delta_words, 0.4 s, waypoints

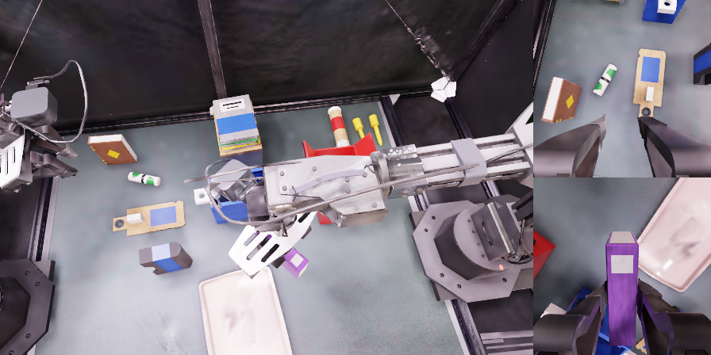R 22 539 138, 2 100 -1, -68 1 -73, 24. L -351 532 290, 40 91 13, 30 0 -95, 27. Camera 732, 0 90 44, 100 0 0

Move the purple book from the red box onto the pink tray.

R left 51 down 10 near 69 ccw 15 tipleft 1 close 10 L right 0 close 1
